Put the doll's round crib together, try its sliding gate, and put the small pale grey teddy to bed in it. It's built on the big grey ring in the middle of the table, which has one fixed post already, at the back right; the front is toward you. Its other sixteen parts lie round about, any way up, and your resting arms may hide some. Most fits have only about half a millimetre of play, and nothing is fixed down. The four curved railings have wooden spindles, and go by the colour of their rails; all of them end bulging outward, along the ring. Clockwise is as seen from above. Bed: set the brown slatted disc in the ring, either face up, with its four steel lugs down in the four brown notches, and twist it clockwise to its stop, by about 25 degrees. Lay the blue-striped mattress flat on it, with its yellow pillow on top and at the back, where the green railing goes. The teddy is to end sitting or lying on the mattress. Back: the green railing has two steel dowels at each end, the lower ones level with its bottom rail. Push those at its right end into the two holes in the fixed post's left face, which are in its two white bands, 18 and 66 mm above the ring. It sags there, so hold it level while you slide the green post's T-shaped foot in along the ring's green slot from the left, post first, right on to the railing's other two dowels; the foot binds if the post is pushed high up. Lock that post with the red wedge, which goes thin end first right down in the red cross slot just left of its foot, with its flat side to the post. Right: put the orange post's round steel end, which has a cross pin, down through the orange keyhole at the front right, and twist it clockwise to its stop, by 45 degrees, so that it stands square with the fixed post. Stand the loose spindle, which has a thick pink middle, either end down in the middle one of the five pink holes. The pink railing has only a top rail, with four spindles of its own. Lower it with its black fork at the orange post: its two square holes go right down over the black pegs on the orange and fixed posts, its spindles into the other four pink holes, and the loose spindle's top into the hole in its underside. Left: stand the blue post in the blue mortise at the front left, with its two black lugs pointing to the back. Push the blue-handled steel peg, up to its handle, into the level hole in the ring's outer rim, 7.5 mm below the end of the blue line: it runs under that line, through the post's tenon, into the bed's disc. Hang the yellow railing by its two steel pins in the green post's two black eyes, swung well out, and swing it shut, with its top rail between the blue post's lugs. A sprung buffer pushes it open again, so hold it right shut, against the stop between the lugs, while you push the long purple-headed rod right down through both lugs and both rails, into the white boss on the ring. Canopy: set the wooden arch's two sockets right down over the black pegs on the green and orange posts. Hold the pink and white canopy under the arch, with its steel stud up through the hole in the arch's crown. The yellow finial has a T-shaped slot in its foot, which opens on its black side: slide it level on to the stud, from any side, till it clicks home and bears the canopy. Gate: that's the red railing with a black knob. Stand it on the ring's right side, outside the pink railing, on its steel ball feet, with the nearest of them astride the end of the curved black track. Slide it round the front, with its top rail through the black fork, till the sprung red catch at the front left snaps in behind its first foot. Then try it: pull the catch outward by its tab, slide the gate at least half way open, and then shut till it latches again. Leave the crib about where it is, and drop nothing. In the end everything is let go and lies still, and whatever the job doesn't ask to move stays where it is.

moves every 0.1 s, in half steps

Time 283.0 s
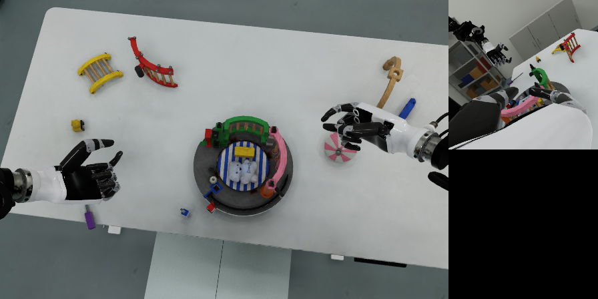C573 R546649309401502512511554583015e612617219 L441653295560513579511597476035e385573235

R532440521484522524507e509466493
R532438519486520525508e509462491
R534440521486520523507
R532442521484522524509
